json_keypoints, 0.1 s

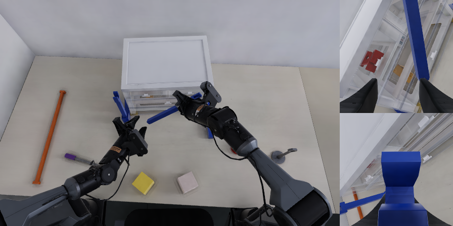R 347 -28 257, 53 46 -71, -35 -65 -68, 16. L 287 115 217, 87 -34 -36, -49 -47 -74, 43. Camera 10 -6 937, 41 2 -91, 5 -100 0
{"right": {"points": [284.0, -83.1, 343.0, 353.7, -16.2, 269.6, 341.1, -39.4, 245.2]}, "left": {"points": [182.9, 155.9, 260.7, 271.4, 100.3, 193.7, 302.5, 129.8, 240.3]}}

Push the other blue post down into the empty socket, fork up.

{"right": {"points": [299.6, -104.4, 346.1, 368.6, -53.0, 261.9, 363.7, -68.8, 250.6]}, "left": {"points": [205.1, 135.5, 270.3, 280.0, 70.3, 195.6, 319.7, 101.5, 236.2]}}
